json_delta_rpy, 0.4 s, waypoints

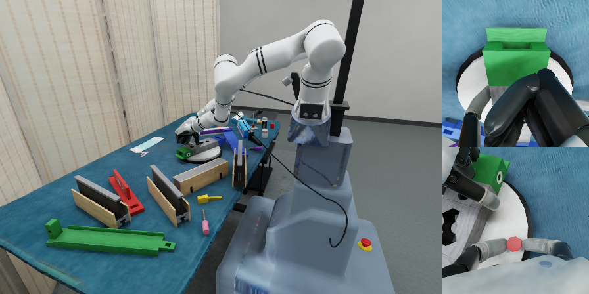R 562 -36 36, -10 51 -85, 98 -7 -17, 18, tips -2 96 119, -15 113 148, -15 87 76, -34 79 72, -51 80 66. L 500 39 45, -9 -23 -97, 92 -40 1, 64, tips 5 81 136, 19 137 152, 21 87 84, 37 78 73, 54 80 67. Camera 1 906 486, 34 -85 -40, -93 -37 -1

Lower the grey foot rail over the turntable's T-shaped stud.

{"right": {"position": {"x": -0.1, "y": 0.4, "z": 0.0}, "grip": 0.00, "thumb": {"thumb_x": 0.2, "thumb_y": 0.2, "thumb_z": -0.4}, "index": {"index_x": 0.0, "index_y": -0.5, "index_z": -0.2}}, "left": {"position": {"x": 7.2, "y": -3.4, "z": -0.4}, "rotation": {"roll": -0.1, "pitch": 0.4, "yaw": -10.8}, "grip": 0.17, "thumb": {"thumb_x": 0.0, "thumb_y": -0.4, "thumb_z": 0.4}}}
